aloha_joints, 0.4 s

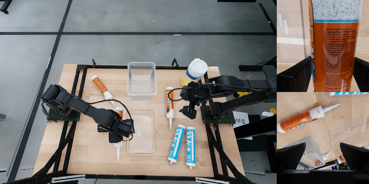R joints 2 65 68 -69 1 25, -4 -217 219, -1 41 -91, -92 35 17, 79. L joints -21 104 84 -67 -7 66, -110 129 118, 6 -9 -99, -4 99 -9, 47. Camera -243 14 920, 40 1 -92, 2 -100 0
[-0.361, 1.821, 1.472, -1.166, -0.114, 1.150, 0.58, 0.040, 1.129, 1.182, -1.204, 0.017, 0.428, 0.98]

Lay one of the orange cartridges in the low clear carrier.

[-0.200, 2.071, 1.956, -1.270, -0.222, 1.385, 0.31, 0.040, 1.129, 1.182, -1.204, 0.017, 0.428, 1.00]
